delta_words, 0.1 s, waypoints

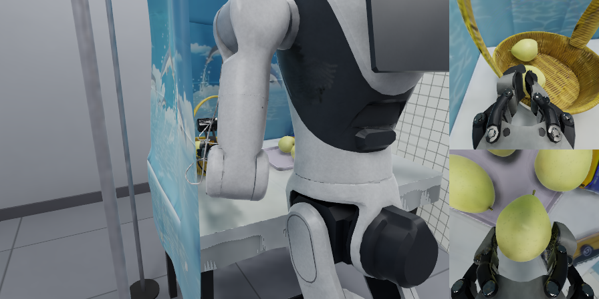R 416 430 1237, -24 92 29, 55 -12 83, 80. L -70 399 1064, -31 15 94, 95 1 31, 0. Camera 507, 0 35 94, 100 0 0

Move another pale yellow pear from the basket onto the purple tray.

R right 2 down 23 away 2 tipaway 1 close 41 L down 2 near 1 tipnear 1 tipright 1
